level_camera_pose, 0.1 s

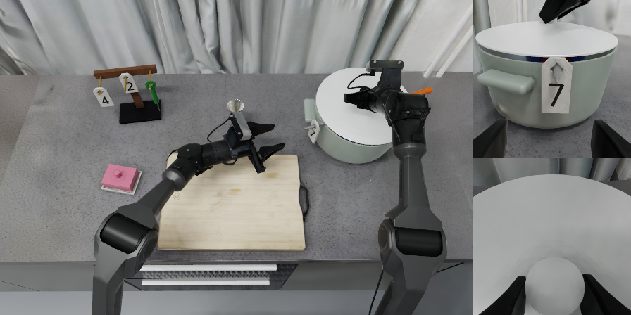R 336 686 559, 5 71 70, 100 0 -7, 37. L 91 734 466, 93 11 35, 35 1 -94, 54. Camera 870, -1 87 48, 100 1 0
R584672390505571570600500493037 L523684367593511535535501406054

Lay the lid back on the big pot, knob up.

R584672390505571570600500493023 L523684366594510534534500406054
